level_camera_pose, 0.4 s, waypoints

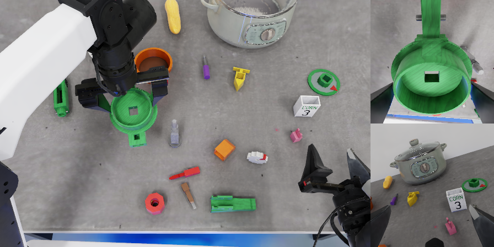R 287 542 223, -6 15 99, 94 34 1, 88. L -100 532 318, 6 100 -2, 99 -5 16, 84. Camera 706, 1 89 46, 100 -2 0
R572635306494515599594534501088 L475633329506600498599495516084

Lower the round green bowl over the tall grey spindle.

L482632329512599498580491559043
